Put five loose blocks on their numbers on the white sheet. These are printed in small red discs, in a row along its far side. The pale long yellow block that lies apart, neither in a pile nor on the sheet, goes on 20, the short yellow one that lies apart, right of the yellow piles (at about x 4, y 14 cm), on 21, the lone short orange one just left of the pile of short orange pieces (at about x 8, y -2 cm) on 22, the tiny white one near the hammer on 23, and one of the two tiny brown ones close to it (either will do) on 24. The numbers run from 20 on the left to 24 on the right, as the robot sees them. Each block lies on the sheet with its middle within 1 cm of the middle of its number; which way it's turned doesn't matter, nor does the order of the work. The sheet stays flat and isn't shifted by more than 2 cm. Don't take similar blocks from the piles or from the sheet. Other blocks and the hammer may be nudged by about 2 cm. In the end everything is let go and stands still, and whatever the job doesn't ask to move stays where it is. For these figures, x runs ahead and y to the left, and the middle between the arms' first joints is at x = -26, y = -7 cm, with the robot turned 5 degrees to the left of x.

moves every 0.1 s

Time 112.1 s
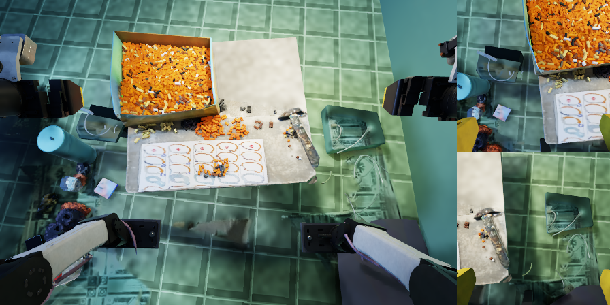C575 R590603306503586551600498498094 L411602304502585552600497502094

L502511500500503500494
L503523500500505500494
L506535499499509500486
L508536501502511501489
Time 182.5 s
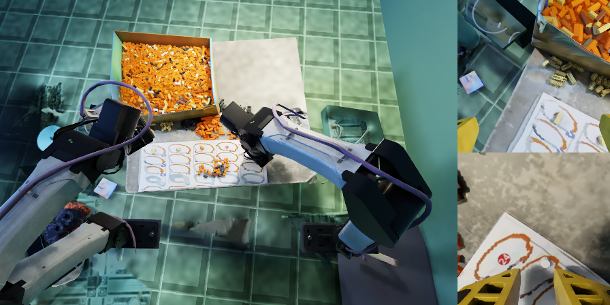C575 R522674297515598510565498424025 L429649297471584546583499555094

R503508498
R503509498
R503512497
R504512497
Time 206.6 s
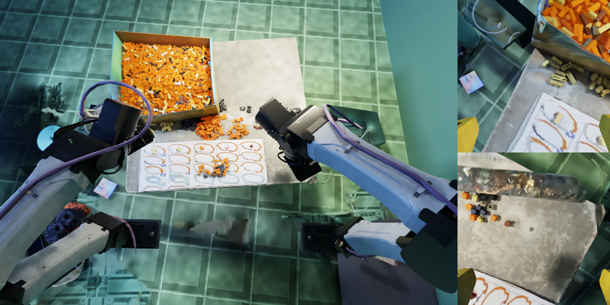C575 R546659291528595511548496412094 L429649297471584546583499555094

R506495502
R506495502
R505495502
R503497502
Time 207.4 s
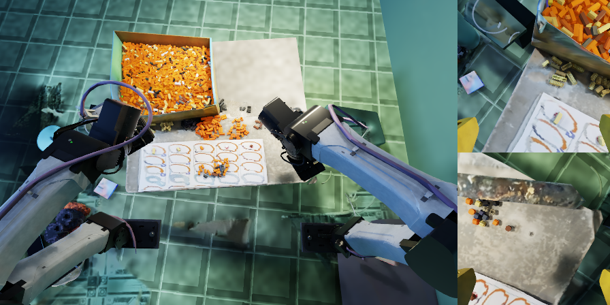C575 R548658292528595513549497413094 L429649297471584546583499555094

hold
hold
hold
hold
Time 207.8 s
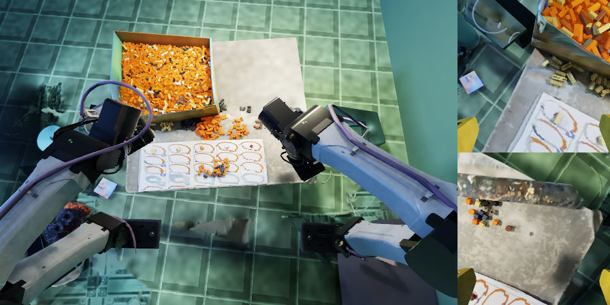C575 R548658292528595513549497413094 L429649297471584546583499555094

hold
hold
hold
hold
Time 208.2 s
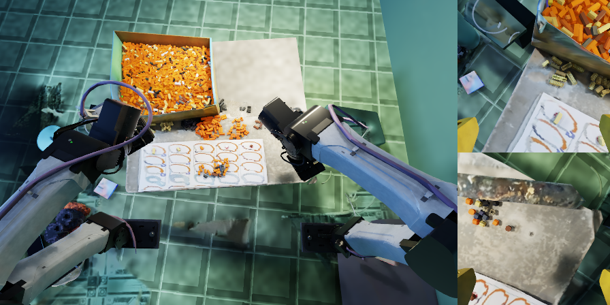C575 R548658292528595513549497413094 L429649297471584546583499555094

hold
hold
hold
hold
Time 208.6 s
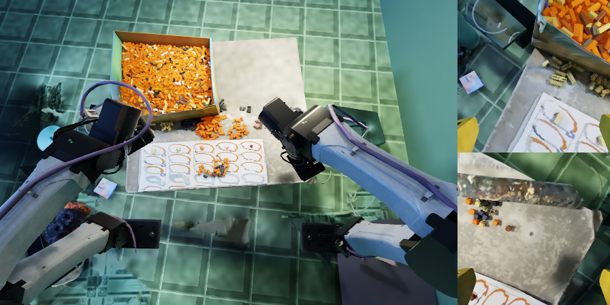C575 R548658292528595513549497413094 L429649297471584546583499555094

done
